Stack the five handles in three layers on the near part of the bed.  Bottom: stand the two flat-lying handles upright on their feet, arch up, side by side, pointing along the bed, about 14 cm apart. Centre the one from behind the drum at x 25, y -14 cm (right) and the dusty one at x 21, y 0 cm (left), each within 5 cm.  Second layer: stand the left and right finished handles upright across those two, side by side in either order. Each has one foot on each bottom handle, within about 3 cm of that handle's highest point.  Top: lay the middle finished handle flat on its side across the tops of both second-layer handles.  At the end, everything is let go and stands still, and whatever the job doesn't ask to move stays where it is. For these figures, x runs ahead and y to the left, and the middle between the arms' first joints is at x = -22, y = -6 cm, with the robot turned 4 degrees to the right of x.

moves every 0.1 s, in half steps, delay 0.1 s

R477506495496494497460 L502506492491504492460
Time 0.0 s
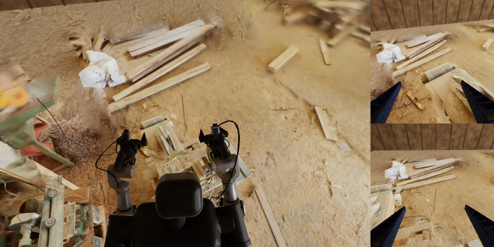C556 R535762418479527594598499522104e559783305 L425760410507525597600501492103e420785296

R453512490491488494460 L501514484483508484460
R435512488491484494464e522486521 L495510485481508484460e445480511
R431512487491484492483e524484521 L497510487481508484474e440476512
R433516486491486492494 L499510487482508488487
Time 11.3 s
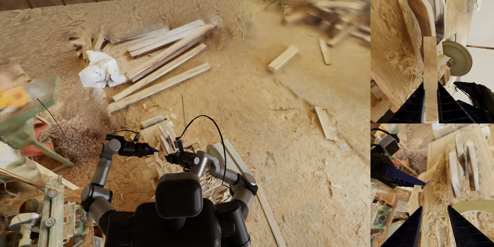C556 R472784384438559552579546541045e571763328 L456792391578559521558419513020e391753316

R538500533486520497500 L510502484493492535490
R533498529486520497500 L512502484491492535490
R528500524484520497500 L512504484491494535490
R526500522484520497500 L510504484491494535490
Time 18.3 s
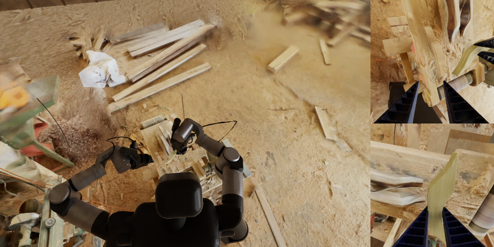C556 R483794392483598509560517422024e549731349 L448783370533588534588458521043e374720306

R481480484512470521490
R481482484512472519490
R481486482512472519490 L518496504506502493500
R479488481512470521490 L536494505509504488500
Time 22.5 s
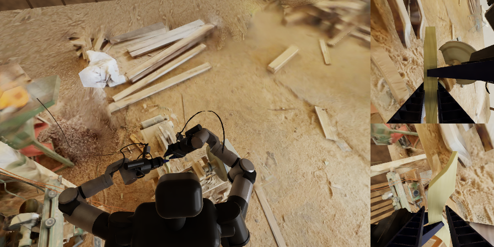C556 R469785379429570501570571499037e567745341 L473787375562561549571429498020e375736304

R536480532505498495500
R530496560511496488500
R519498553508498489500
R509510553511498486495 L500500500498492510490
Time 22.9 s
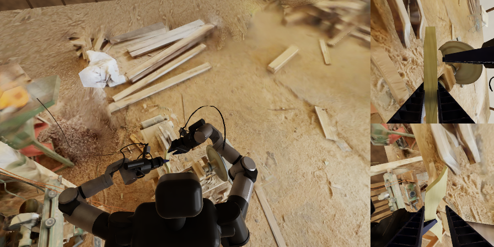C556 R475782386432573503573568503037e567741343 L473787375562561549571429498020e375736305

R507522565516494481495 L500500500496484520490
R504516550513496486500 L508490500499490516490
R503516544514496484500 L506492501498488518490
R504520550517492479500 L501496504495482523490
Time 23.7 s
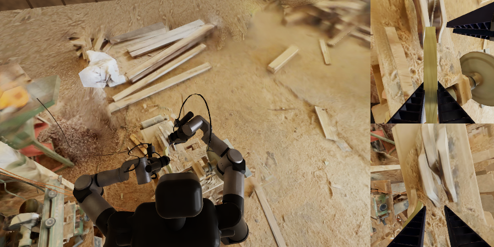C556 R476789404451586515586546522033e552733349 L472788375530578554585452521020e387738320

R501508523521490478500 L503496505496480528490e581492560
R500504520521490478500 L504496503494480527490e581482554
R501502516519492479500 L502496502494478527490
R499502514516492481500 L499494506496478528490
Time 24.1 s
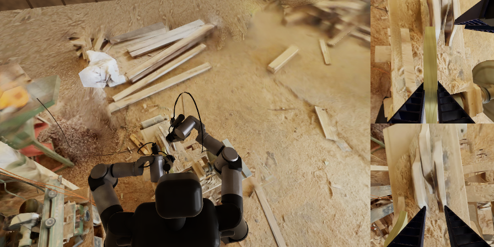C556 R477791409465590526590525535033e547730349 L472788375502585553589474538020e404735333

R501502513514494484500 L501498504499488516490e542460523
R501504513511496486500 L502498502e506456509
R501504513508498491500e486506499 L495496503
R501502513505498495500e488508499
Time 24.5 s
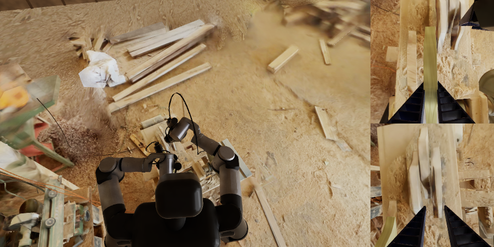C556 R476792412473590533591512540033e543729350 L472788376490585551588483545020e413729338

R505502507 Le496478501
R504502503 Le496478501
L499496504
hold
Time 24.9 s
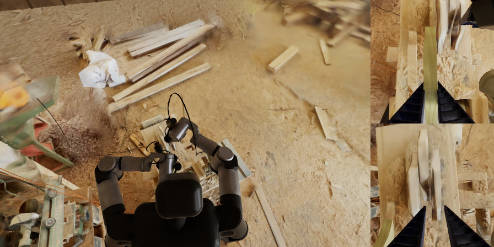C556 R476792413474590534591511541033e542730350 L472788376490585551588483545020e413726339

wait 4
R499518506
R498538510
R496546507 Le496470499
R497542505 Le498462502
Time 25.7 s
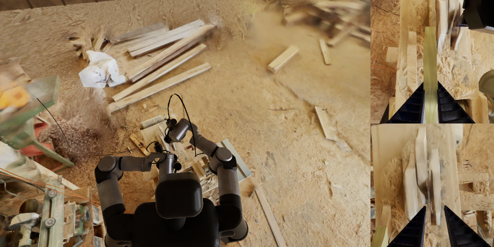C556 R476797414474590535591510541033e540732349 L472788376491585551588483545020e413725339

R495532505
R497526504
R498514502500502498467
R500506500500502498467 Le498486500
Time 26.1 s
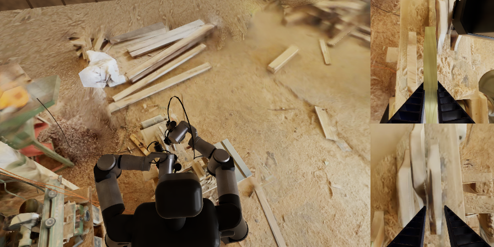C556 R475803415475590535591510540026e538735349 L472787376490585552588483545020e413721339

R500500502500500500481 Le498486500
R500500500500498500481
R500498500500500500481
R500480500
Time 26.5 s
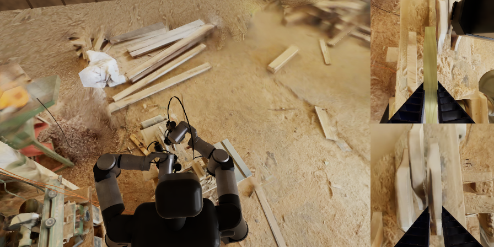C556 R475803415475590535591510540020e538734349 L472787376490585551588483545020e413719339

R500462502
R499438504
R504428501502498500490 Le498478498
R502448502 Le500474498
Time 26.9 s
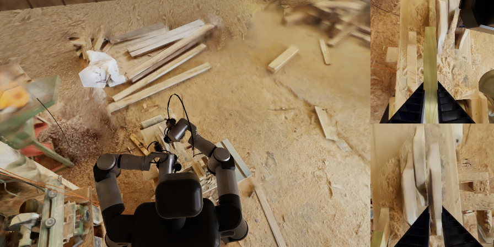C556 R476796415475591534591510540020e539731349 L472788376491585551588483545020e413719339

R521458498502484500490
R542456493502470498490
R537466500504482499490
R535480491502478500490
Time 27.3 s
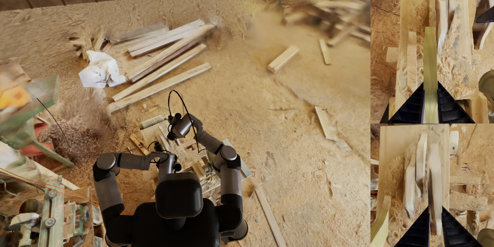C556 R482786415472590533586508551020e546727350 L472787376490585552588483545020e413716339

R552482488502466498490 Le498484498
R547486498502480498490e540508494 Le500482498
R540490492502480500490e536510493 L512500511500500502490
R554490487502468498490 L525502518497500504490
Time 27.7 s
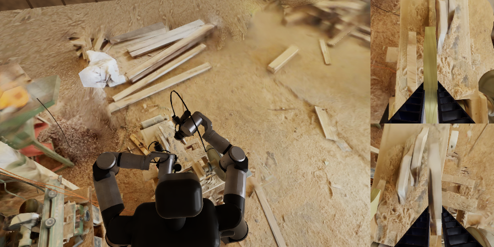C556 R490783413467590529575507565020e555727349 L472787376490585551588483545020e414714339

R550492496502480498490 L522500513
R538494494500480500490 L532500523497500505490
R549494490502470498490 L550504535496502511490
R552494497502480498490 L544502532498500508490
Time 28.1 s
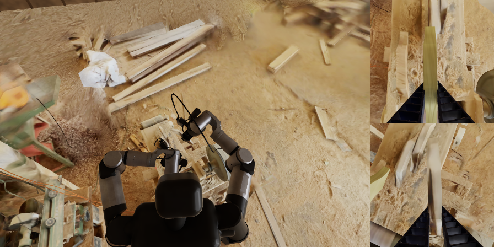C556 R500782411463590523561505579020e563728347 L479788380487586549589488545020e422715341

R540496494500482498490 L539508531496498507490
R539494492502476498490 L547514537494500511490
R550494494502476498490 L556516543496500511490
R529496496500486500490 L531510527499498506490
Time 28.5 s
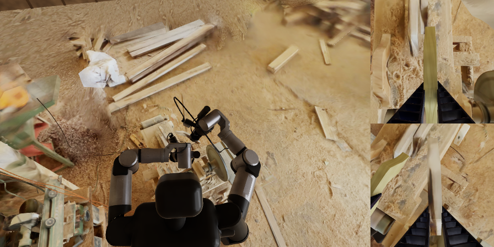C556 R510781410461590518547502588020e569727345 L489790387482587546590495544020e437717342

R529496496500482500490 L517532516499498506490
R540494492502470498490 L518556514496500507490
R535496499502482498490 L513546507497500505490
R525496497502486500490 L499532504
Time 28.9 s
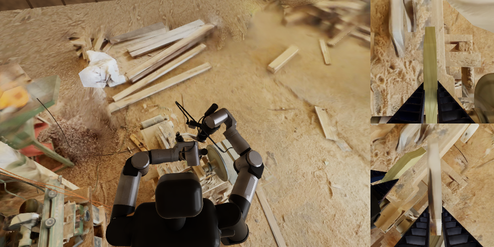C556 R517780408460591513532501595020e572726344 L494797391478587545590500544020e448721341

R530496494502480500490 L498534502
R535496497500488500490 L499534496
R527496498 L498524498
R521496498 L500512498498500500517
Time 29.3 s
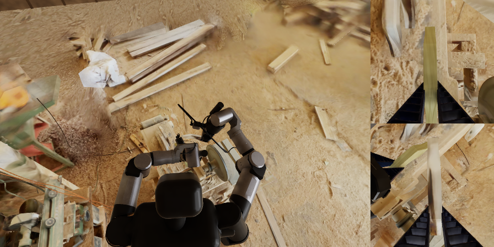C556 R523780408459591509523500597020e574726343 L493803391477586545589500545020e449724341

R517498497 L500506500498500500517
R513498497 L500502498500500500514
R513498499 L503502496
R511496498 L503480496
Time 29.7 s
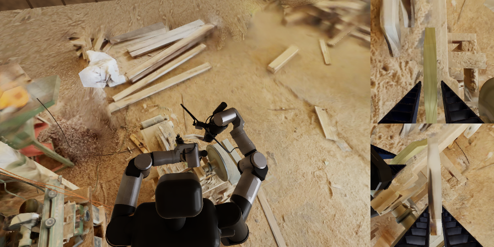C556 R526779407459591509523500597020e576725342 L493804391477586545589500545036e449724341

R511496498 L500460498
R511498498 L484446509
R511498498 L466446517
R507498497 L473464513
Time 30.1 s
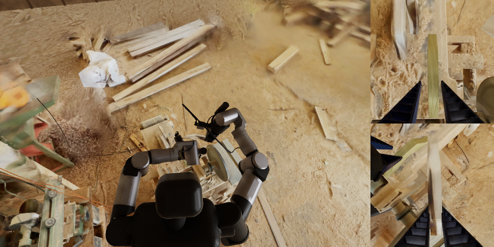C556 R528779407459591509523501597020e577725342 L491796392477586545589500545036e447720341

L470484514500502500505
L453492521498504500505
L444496525
Re504488499 L455500519
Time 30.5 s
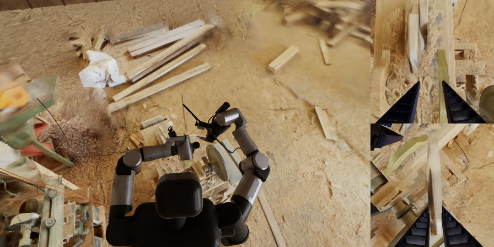C556 R529779407459591509523500597020e578725341 L482791397477586545590500545040e439717342

Re504488499 L467504513
L469504512
L476504509
L478504510
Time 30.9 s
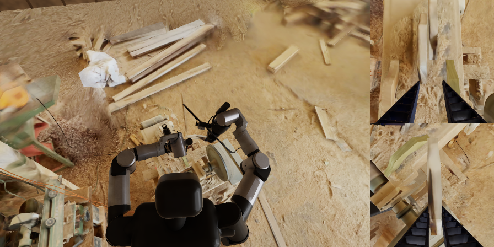C556 R529779406459591509523501597020e578724341 L475791400478587545590500544040e433717342

L482504506
L484504507500502500500
L487504505
L487504503
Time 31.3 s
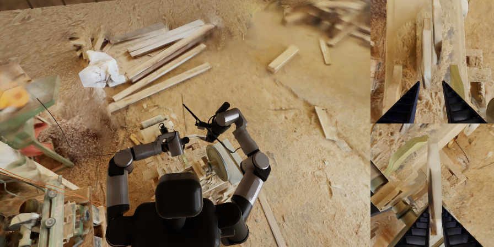C556 R529779407459591509523501597020e578724341 L471791402478587545590500544040e430717342

L489504502
L489504504
L489504504
L489504504
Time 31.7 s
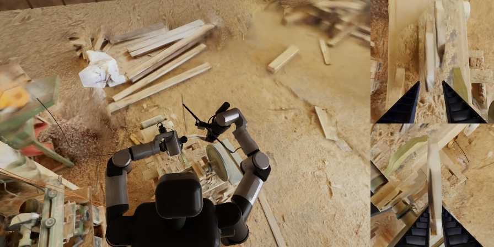C556 R529779407459591509523501597020e578724341 L469791403478587545590500544040e428717342

L493504503
L496504499
L498502500
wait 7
L497522504
L496542507
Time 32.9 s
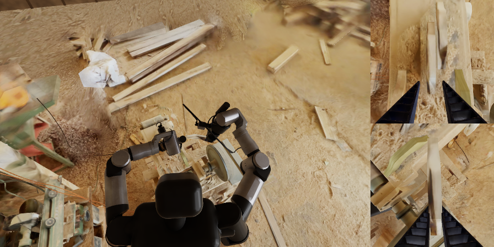C556 R529779407459591509523501597020e578724341 L468792403478587545590500544040e427718342

L495550505
L495544505
L497534505
L497526504
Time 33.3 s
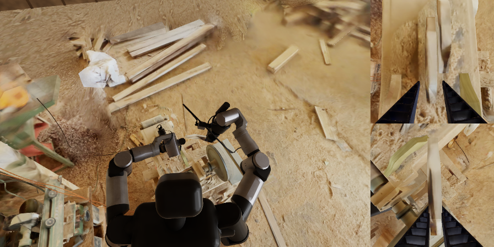C556 R529779407459591509523501597020e578724341 L467801405478587545590500544040e428722342

L500512502500502500460
L500506500500502500460
L500502500500500500475
L500500500500500500482
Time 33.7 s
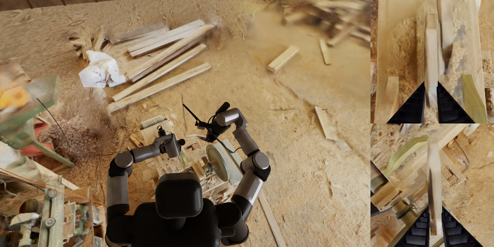C556 R529779407459591509523501597020e578724341 L467803405479587545590500543020e428723342

L500500500500500500482
L500500498500500500482
L500482498
L500464500
L502440502
L502432500
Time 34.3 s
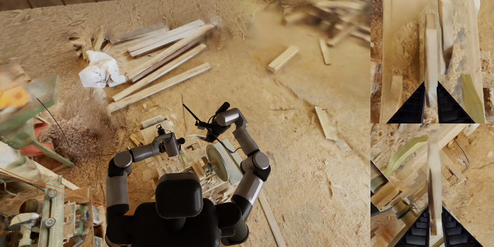C556 R529779407459591509523501597020e578724341 L466799405478587545590501543020e427721342

L495438495500514500490e466478495
L488450487500528500490e443482490
R483502492500494500490 L480466479500536498490
R464504484500488500490 L477470473500540498490
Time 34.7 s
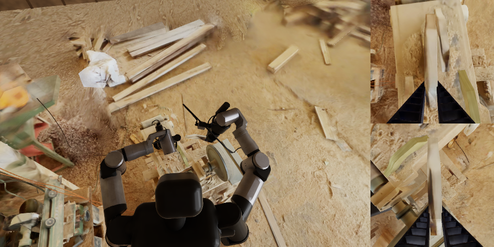C556 R529779407459591509523501597020e578724341 L464788404482587547594501534020e421717341

R444506474500486500490 L475478472500534498490
R437508468500484500490 L479484475500532498490
R445508472500486500490 L484490478498526500490
R444508474500488500490 L485492483498522500490
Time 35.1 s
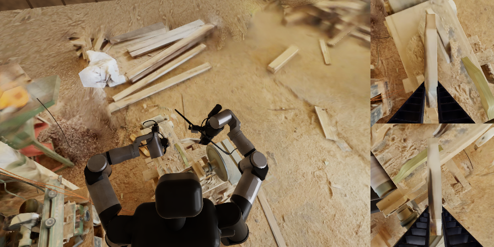C556 R518780401458590505512500599020e576725343 L458783399496586550600501507020e404713335

R438508473500488498490 L487492485500524498490
R433508469500488500490 L485492485500524498490
R459506481500492500490 L492494488500516500490
R459506479500490500490 L494496489500520500490
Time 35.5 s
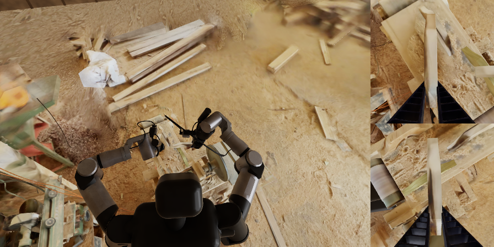C556 R506781396457590501504500600020e572727344 L455782396504587550600501490020e396712330

R446508474500486500490 L491496486500530498490e463508474
R452508478500488500490 L488496489498522498490e468510477
R461508482500488498490 L494496491498524498490
R456510478500484498490 L494494491500534498490
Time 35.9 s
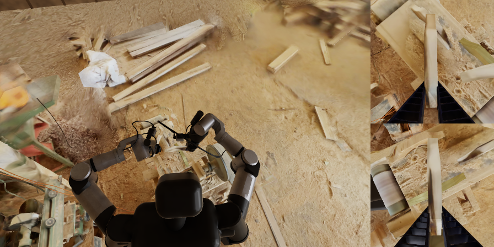C556 R497783392457590498496500600020e567728346 L453782394513587548596501472020e391713326

R456514478500480500490 L488496491500534498490
R468514485500480500490 L491496492500530498490
R476514489498482500490 L493496494500524498490
R478514489498482500490 L493496494500520500490
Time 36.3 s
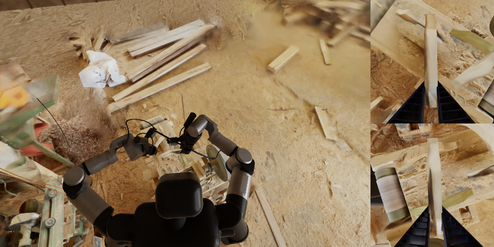C556 R490785388458591493483500599020e562729347 L451781392524587544588500452020e386712321

R486514491500484500490 L491496494500512500490
R489514494500486500490 L491494494500506498490
R493514494498490498490 L497496495
R495512495498492498490 L502498498
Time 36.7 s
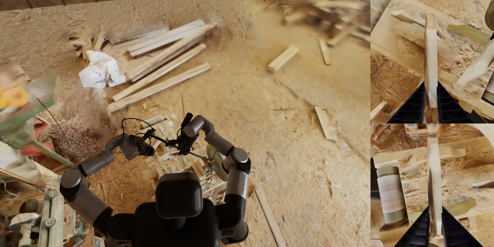C556 R486788386459591488471500596020e558730348 L449781391528587541582500443020e383712319

R496512497 L504498499
R500514500 L504498499
R500514500 L504498499
R502516500 L504498499
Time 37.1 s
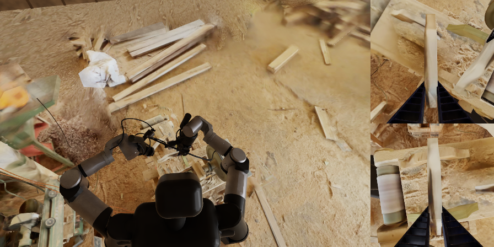C556 R485789386460591486468500595020e556730349 L449781391528587541582500443020e383712319

R500512498 L504498501
R500506498
hold
hold
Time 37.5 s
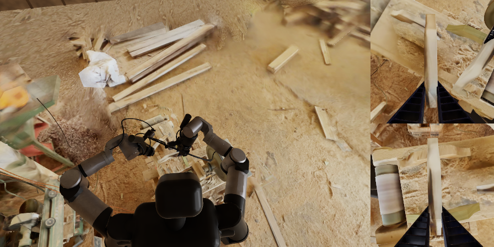C556 R485791386460591486468500595020e556731348 L449780391529587541582500443020e383712319

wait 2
R502510498
R503516496
R502518498
R502516500
R500508500500498500515
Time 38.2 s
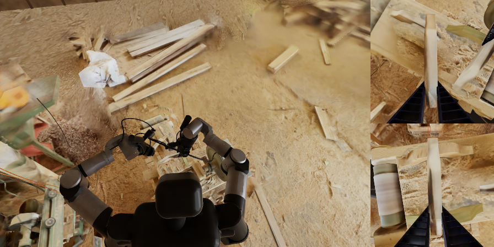C556 R486793386460591486468500595020e556732348 L449780391529587541582500443020e383712319

R500504500500498500515
R500500500500500500512
hold
R502480500
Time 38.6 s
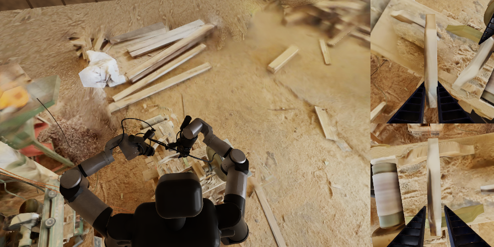C556 R485794386460591486467500594033e556733348 L449780391529587541582500443020e383712319

R502460500
R513442515500506502500
R525440528500512502500
R525456528502512500500
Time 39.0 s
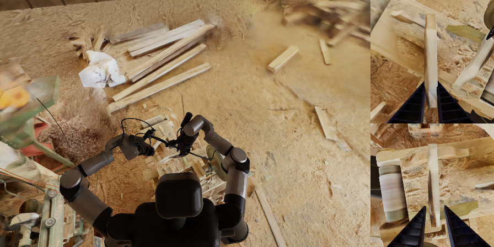C556 R487786387460591486470501595033e557729349 L449780391529587541582500443020e383712319

R528470532502514502507 L509498498500508500490
R542476544500518502507 L517498495500518500490
R545478546500520502500 L519498498500518500490
R542482544501522504500 L521500498500524500490
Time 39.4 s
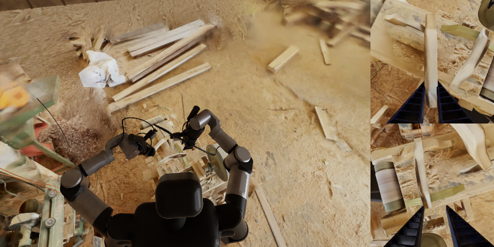C556 R494780394458590492481500598039e560726348 L452780390532587538577500436020e384713320

R545484546501526504500 L525502497500532500490
R544488544499528504500 L527504498498534500490
R537492538500528502500 L526504495498534500490
R530494531502530502500 L525504497500534500490
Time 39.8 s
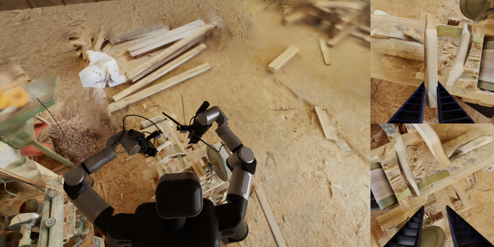C556 R503777403455589500499500600040e563724348 L458780389540587529559500419020e386715322

R525494526501528504500 L525506497500534500490
R520496521501526504500 L526512495498532500490
R517496518500528502500 L522516494498532500490
R514496513500528502500 L513520497500520500490
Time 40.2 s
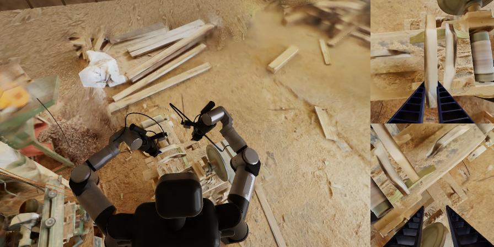C556 R508776408454588510520500598040e568724346 L463781388547586518536500407020e390718326

R512496513502526502500 L505522497500508500490
R512498511502524502500 L501522496
R509498508502522502500 L498522498e502520500
R509498508502516502500 L496520497e500518500
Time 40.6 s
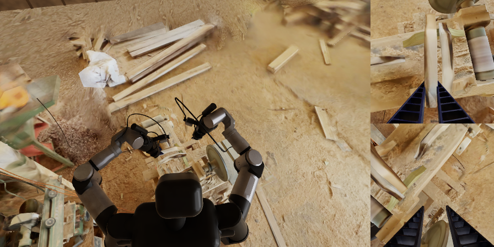C556 R510776411455587519539500592040e572724345 L465785388548586515529501404020e392720327

R509498508500512502500 L499516496
R511498508500510502500 L500514498
R510498510502506500500 L500514498
R507500506 L499516496
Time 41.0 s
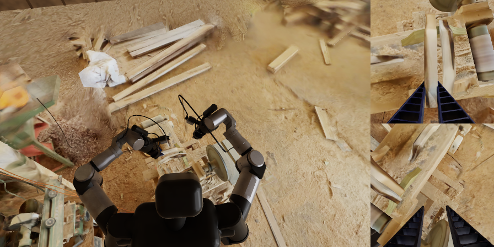C556 R511775413456587523546500589040e573724344 L465788387548586515529500404020e392723327

L497516495
L497512495
L498508498
L498506498
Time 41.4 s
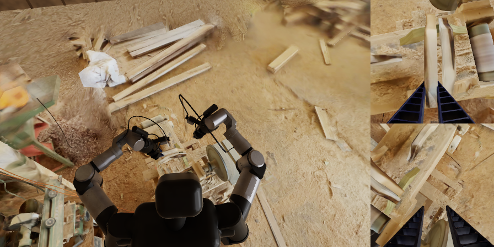C556 R512775413456587524547500588040e574724344 L465789387548586515529500404020e392723327

L498504498
L496504499
L496504499
L496504497
L496504497
L496504497
L496504499
L496504499
L496504497
L496504497
L496504497
L496504499
L496504499
L496514497
L497522493
L497526493
L499524496
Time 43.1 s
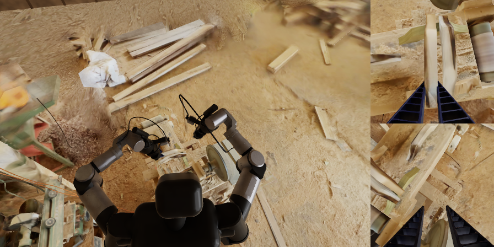C556 R512775413456587524547500588040e574724344 L465791387548586515529500404020e392724327

L498514498498498502514
L496508497498498502507
L496502499500500502505
L496502499
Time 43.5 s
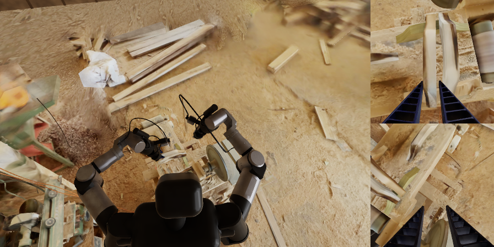C556 R512775413456587524547500588040e574724344 L465793387548586515530500405028e392725327

L496484499
L496466499
L495442497496494501500
L491432494490488500500
